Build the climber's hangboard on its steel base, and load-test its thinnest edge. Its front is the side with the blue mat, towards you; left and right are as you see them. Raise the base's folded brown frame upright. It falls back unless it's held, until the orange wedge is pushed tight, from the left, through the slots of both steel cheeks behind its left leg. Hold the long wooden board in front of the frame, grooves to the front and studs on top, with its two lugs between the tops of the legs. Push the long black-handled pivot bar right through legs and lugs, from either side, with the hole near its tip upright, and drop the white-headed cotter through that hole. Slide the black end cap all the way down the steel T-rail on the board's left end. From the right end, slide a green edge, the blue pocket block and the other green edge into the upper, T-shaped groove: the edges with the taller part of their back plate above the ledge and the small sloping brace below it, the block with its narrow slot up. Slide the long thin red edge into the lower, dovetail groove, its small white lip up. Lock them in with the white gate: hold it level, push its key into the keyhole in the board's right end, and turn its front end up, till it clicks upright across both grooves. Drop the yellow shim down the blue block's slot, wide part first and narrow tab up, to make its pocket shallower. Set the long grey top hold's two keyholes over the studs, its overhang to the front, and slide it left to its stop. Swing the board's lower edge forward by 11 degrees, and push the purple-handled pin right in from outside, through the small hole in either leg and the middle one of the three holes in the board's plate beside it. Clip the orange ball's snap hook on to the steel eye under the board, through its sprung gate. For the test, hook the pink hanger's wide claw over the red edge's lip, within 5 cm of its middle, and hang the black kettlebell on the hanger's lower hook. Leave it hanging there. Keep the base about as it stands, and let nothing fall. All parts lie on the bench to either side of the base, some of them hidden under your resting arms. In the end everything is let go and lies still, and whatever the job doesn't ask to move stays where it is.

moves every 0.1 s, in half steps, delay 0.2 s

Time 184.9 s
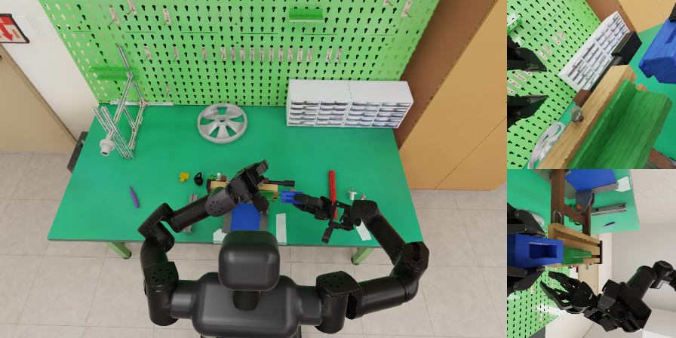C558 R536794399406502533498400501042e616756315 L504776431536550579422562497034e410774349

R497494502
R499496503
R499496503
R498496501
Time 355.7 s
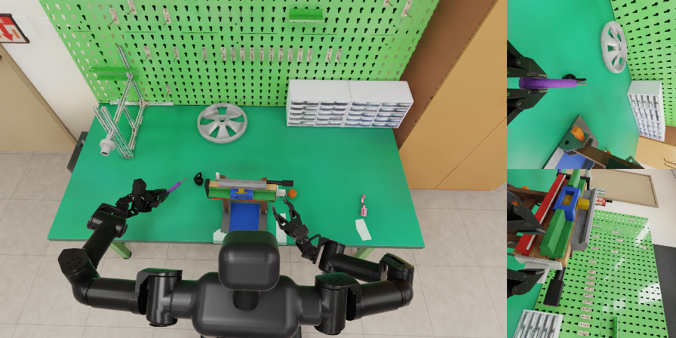C558 R520796396452486587587486546048e613769309 L395822420560550562572500430016e365755308

R485554498508534516500 L551466506502536499490
R479560504504536514500 L553466505502538499490
R476564507503536512500 L553468505502538499490
R474570511499538510500 L554466507501538497490
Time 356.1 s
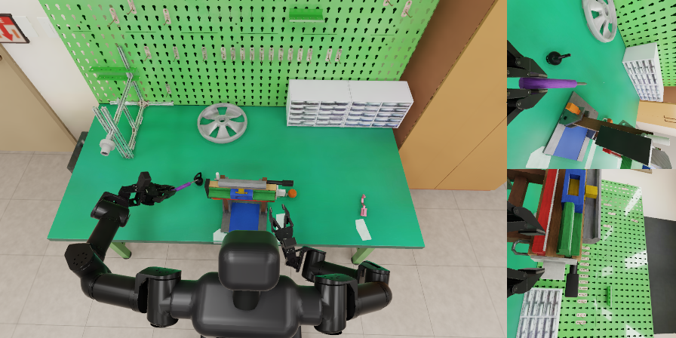C558 R518805396476474594597493523047e599786310 L405816420575551543549500413016e368759314

R474568511498536508500 L551468506501536497490
R478546506497522507500e422546480 L533478508502522499490
R488520500498508504500e464524475 L530480507500520500490
R502510496 L533482501500526500490
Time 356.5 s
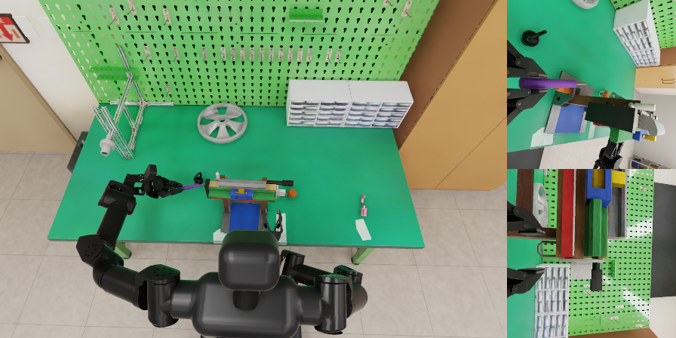C558 R513817399503472596600500497047e581799310 L415810420584550521524500403016e375762325

R501504497 L538478505502524499490
L521488504500512500490
Re494508483 L515490502500510500490
Re493508481 L516492499500514500490
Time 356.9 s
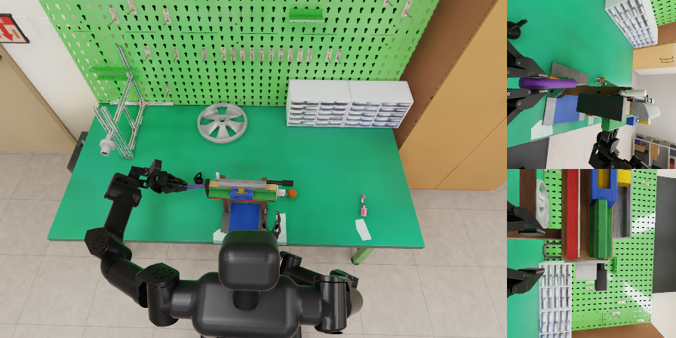C558 R514818399504473596600501496047e577801307 L420807420586550510511500401016e379763331

R502506496 L522490501500514500490
L518490503500510500490
L517492501500510500490
L516494499500512500490
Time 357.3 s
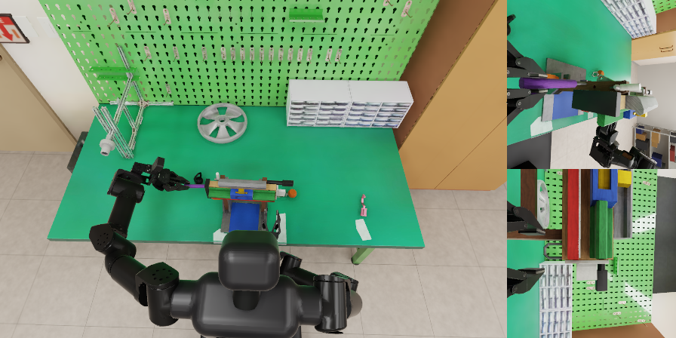C558 R514819398504473596600501496047e577802305 L423805420586550503503500400016e381763334

L516494499500512500490
Re496506486 L510494501
Re494506487 L506498501
hold
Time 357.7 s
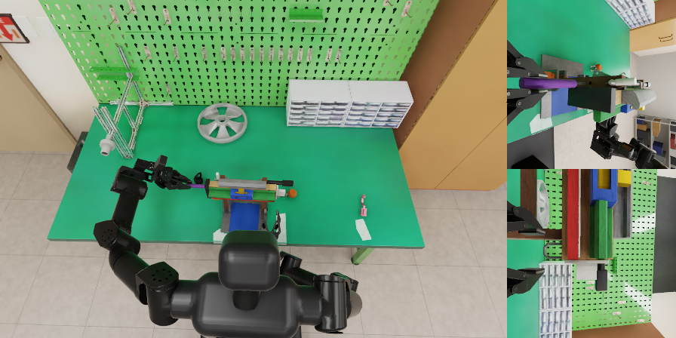C558 R514818399504473596600501496047e577802305 L425804420586551497496500400016e384763338

hold
hold
hold
hold
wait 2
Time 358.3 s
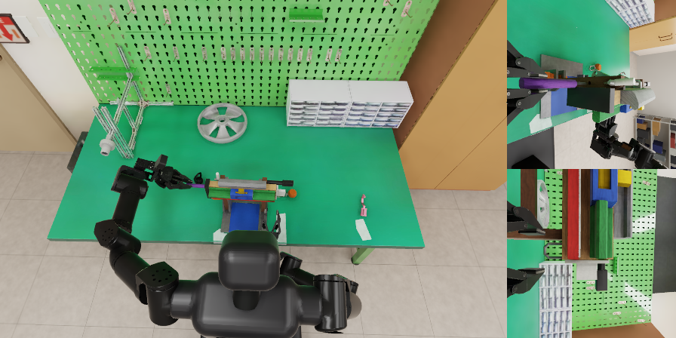C558 R514818399504473596600501496047e576803304 L425804420586551496496500400016e384762338

R498494520 L511502503
R499488536502498499500 L518502503498502501490
R502486534 L521502504
R503488528 L520502502
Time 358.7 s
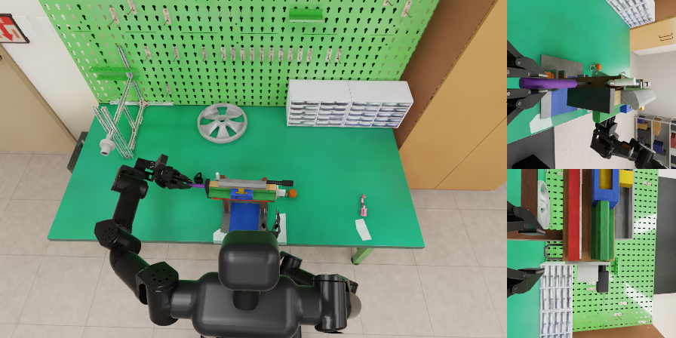C558 R513818401503473596600500497047e576803305 L426804420586551496496499400016e385763338

R500490526503500501500 L512500500
R501490525 L501500502
R501492521 L501500502
R501494513
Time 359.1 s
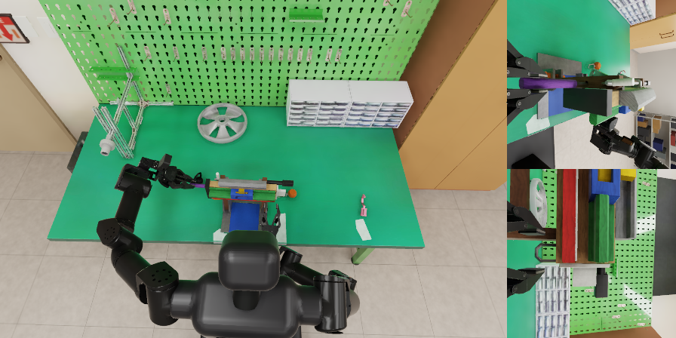C558 R514817406503472596600500497047e575802307 L429804420586551494494499400016e386763339

R501494513 L500500500
R502494515 L503500501
R502492518 L504500500e497490502
R502492515 L504498500e497488502
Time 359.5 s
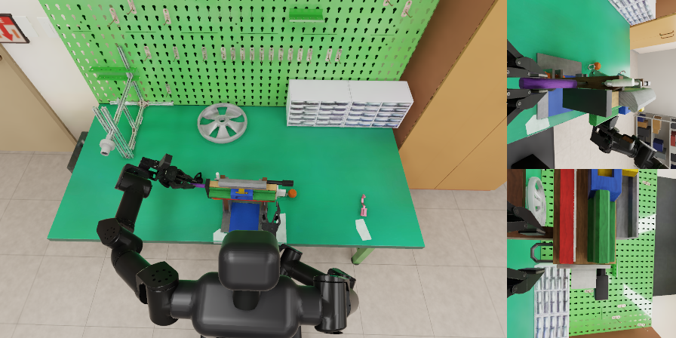C558 R514816408503472596600500497047e574802309 L429804420586551495494499400016e386763339

R501494509502500499477
R500496504502500499477 L498496501
R499498503500500500484
R499498503500500500494
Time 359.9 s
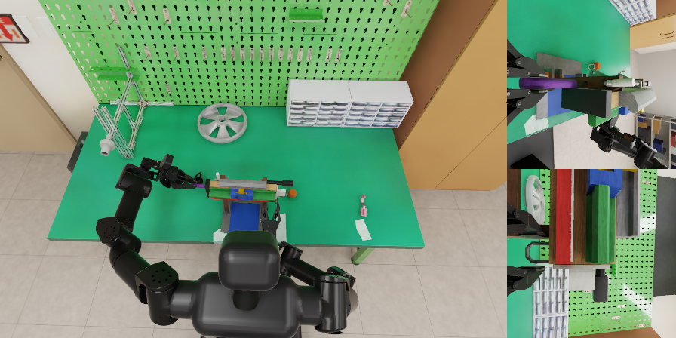C558 R514815410503472596600500496036e574802310 L430805420586551495494499400016e385762339

R499498503500500500494
R498498501500500500494
R498498501500500500504
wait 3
R499496498496500500500 L506500499
R499496494491500501500 L512500500
R497494488489498502500 L515500498
R498494485489498502500 L515502498
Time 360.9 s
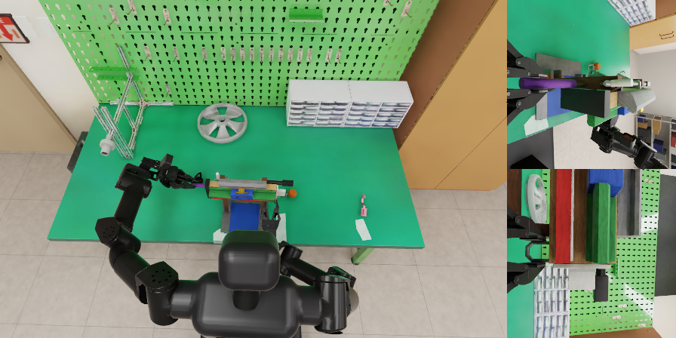C558 R514815411504474597600499496031e575801309 L431804420586551495495500400016e385761339

R498492485491498501500 L509502499
R498492485491500501500 L502504499
R498492485489500502500 L499504498
R498492485489500502500 L499504498
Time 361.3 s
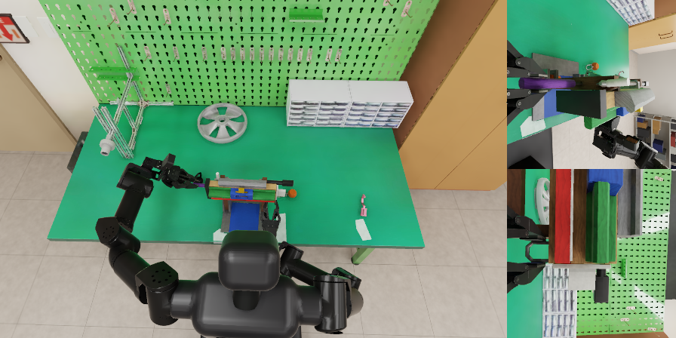C558 R514815409504483598600499496031e579800308 L433804420586551495494500400016e384761339

R499492487489500502500 L502504499
R499492487489500502500 L500504500
R498492489
R500494493
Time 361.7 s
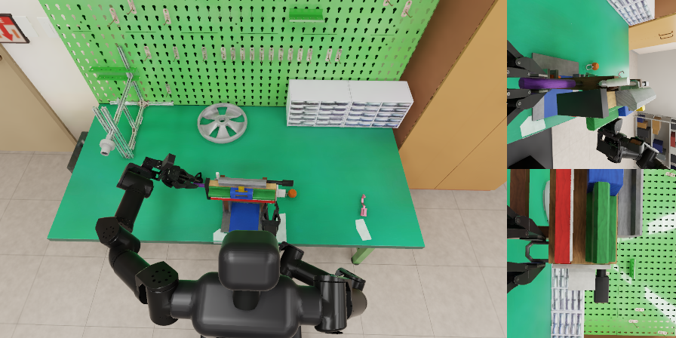C558 R514814407504490599600499496031e582799307 L433804420586551495495500400016e385761339

R500496496
R501496497
R499496498
R499496498
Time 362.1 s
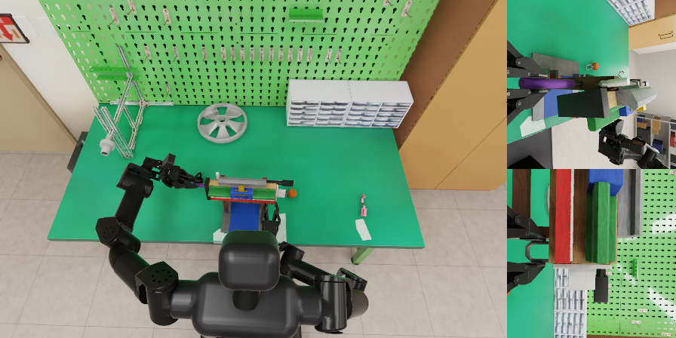C558 R514814406504492600600499496031e583799306 L433804420586551495495500400016e385761339

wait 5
R500498496498500501500
R500496493494500501500
R500498496
hold
hold
hold
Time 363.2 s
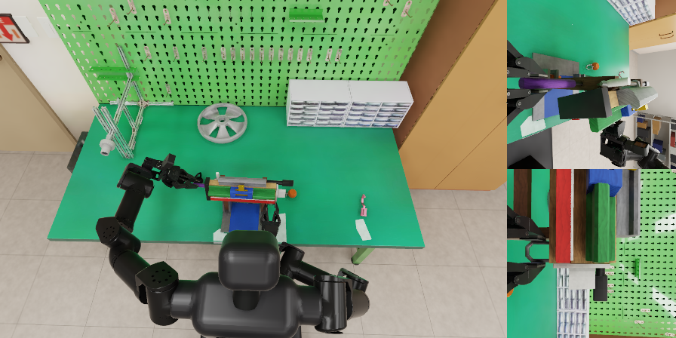C558 R514813405504495600600500496031e584799306 L433804420586551495495500400016e385762339

hold
R499502503502500499500
L504500500
L508500498
L511500498
L509498499
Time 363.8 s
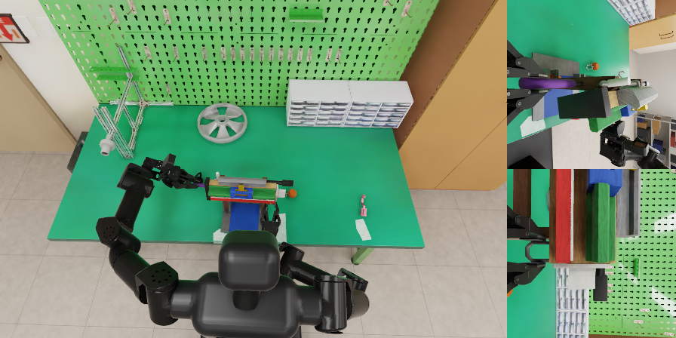C558 R514813405504494600600500496031e584799306 L433804420586551495495500400016e385762339

L509498499
L512498500
L512498500
L511498498
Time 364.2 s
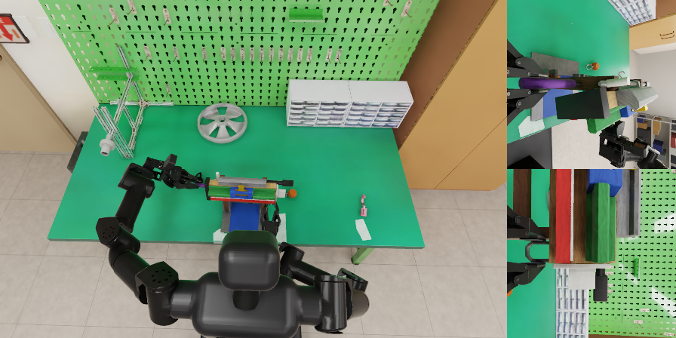C558 R514813405504494600600500496031e583799306 L434804420586551495495499400016e384762338

L509496499
L507496500
L507496500
L507496500
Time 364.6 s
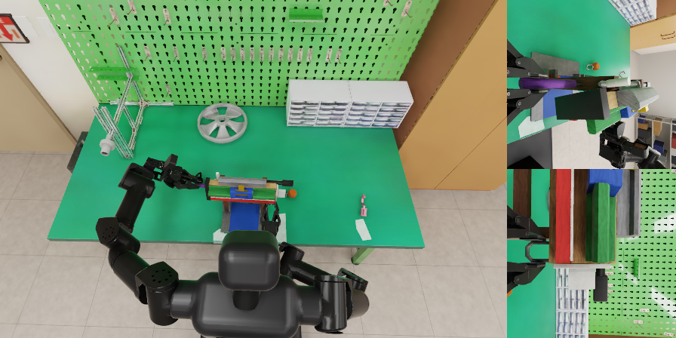C558 R514813405504494600600500496031e583799306 L435804420586551495495499400016e384762338

L507496500
L506498499
L506498499
L506498499
L504498500
L504496500
L504496500
L504498500
R500500500500500500506 L512498500502502499506
L516496499
R500498500500500500515 L513496499
R500498500500500500515 L511496498
R502502499500500500512 L509496499
R506506501 L509496499
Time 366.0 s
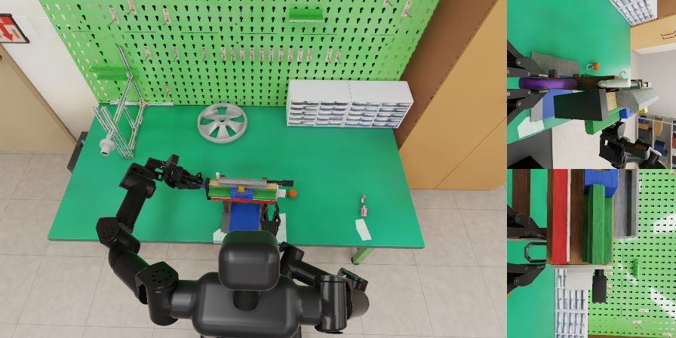C558 R513812405504493600600500496038e583799306 L436805420585552495495499400016e384762338

R504506500 L507494500
R503504501 L507494500
R503504501 L507496500
R502504480 L513496499
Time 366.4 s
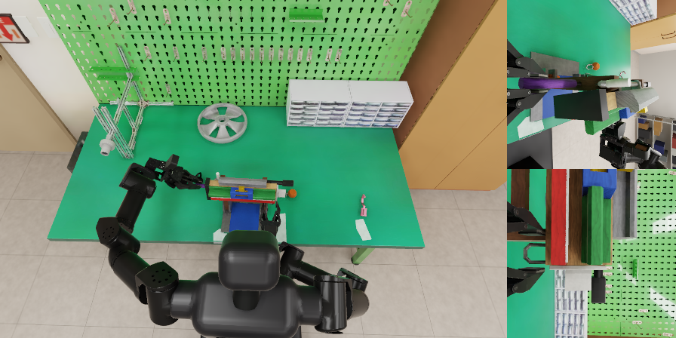C558 R513812405503493600600500497045e583799306 L436805420585552495495499400016e384762338

R501504464 L521496499
R498506459 L522496498
R499504475 L518496498
R499502479 L513496499
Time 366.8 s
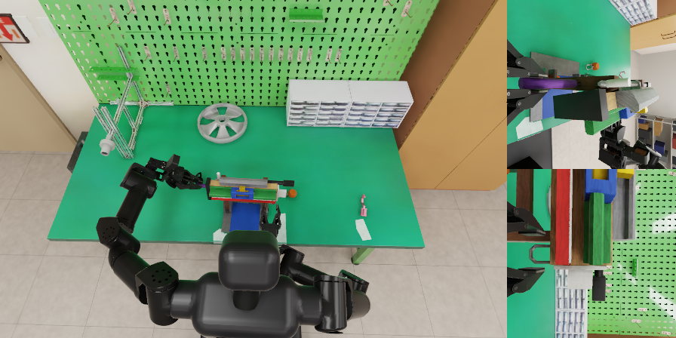C558 R513813401504493600600500496045e584799304 L437805420585552496495499400016e384762338

R499500479 L513496499
R499504479 L515496498
R498504482 L515494498
R499502484 L513494499
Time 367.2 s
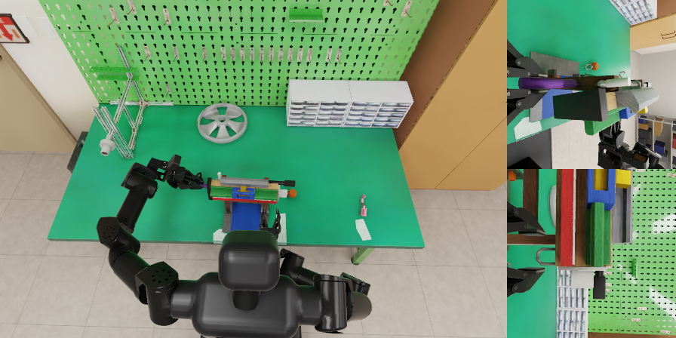C558 R513813397504493600600500496045e585799302 L438805420585552496495500400016e384762338

R498500482e499504479 L512494500
R500502481e500504477 L512496500
R502504487 L513496499
R500500496 L512494500
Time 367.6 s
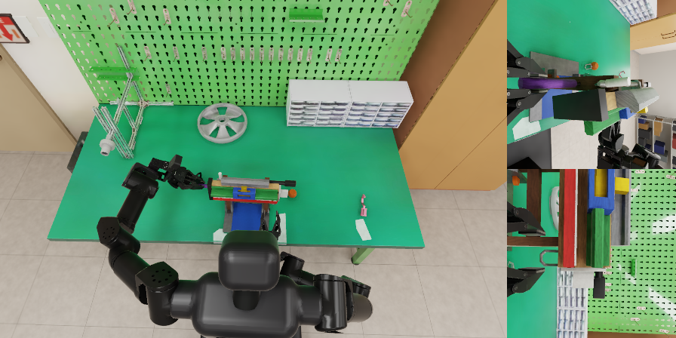C558 R513813394504493600600500496045e586799300 L439805420585552496495499400016e384762338

L511494498
L509494499
L509494499
L509494499
L509494499
L507494500
L507494500
L509494499
L509494499
L507494500
L507494500
L507494500
R507502524 L504496500501502497490
R515504543501500502500 L502498499
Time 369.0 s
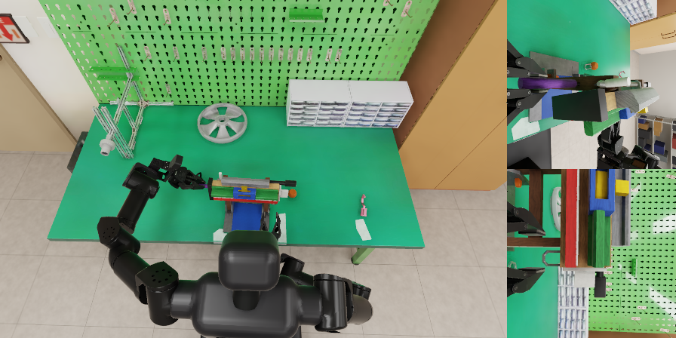C558 R513814393504493600600500496045e586799299 L440805420585552496495499400016e384762338

R514500538
R510498531 L502496499
R505498532 L502496499
R508496532 L502496499
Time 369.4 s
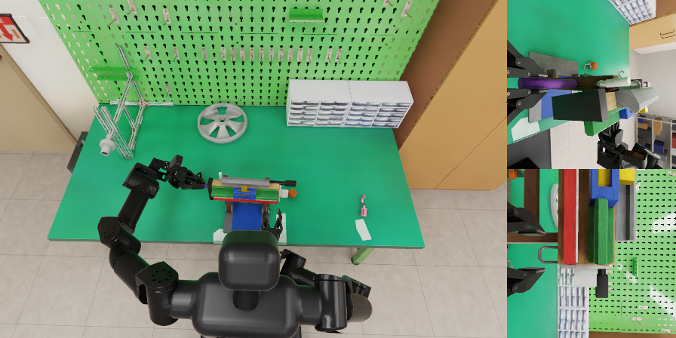C558 R515815398504493600600500496045e585799301 L440805420586551495495500400016e385762338

R507496526503500501500 L502496499
R504498521
R502498518
R502496518
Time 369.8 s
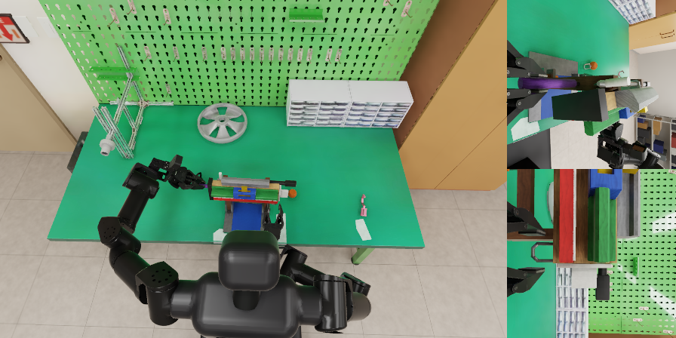C558 R517814404504493600600501496045e585799303 L440805420586551495495500400016e385762338

R502496518
R500498512501500502478
R499498506501500502478
R499500503500500500484
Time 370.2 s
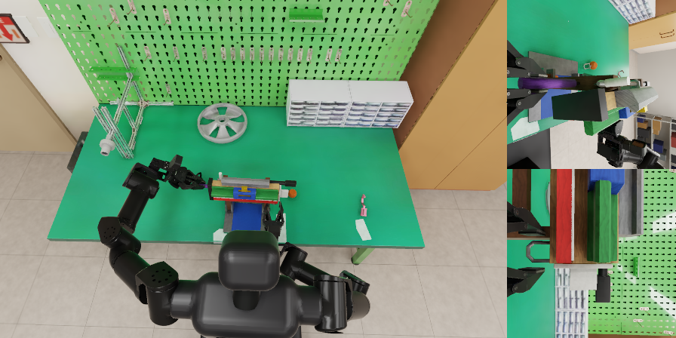C558 R517814407504492600600501496040e584799304 L440805420586551495494500400016e385762338

R499498503500498500494
R499498503500498500494
R499498503500500500494
R499496498496500500504
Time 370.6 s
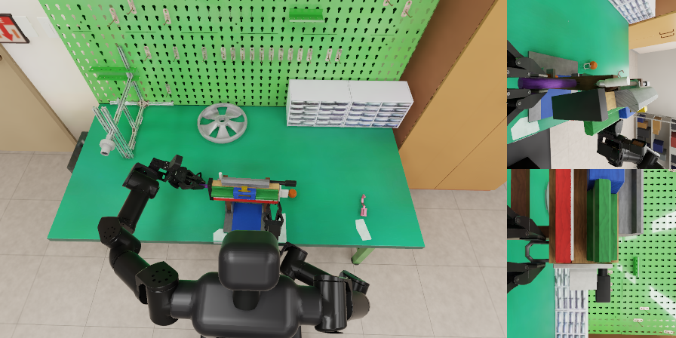C558 R517814407503492600600501497031e584799304 L440805420586551495494500400016e385762338

R499496494489500502500
R499494494494500501500
R500494496
R498496497
